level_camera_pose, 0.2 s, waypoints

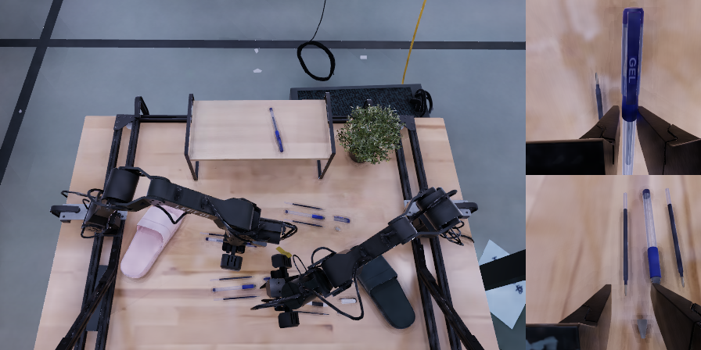R 14 1008 106, -70 71 -7, -10 -1 99, 25. L -71 1009 245, -10 99 1, -15 -1 -99, 9. Camera 1051, 1 91 41, 100 -1 0
R503752277430571493490499599025 L482752311490599501485499401009

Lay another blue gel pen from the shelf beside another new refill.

R503752277430571493490499599026 L481754309488599501490500401000
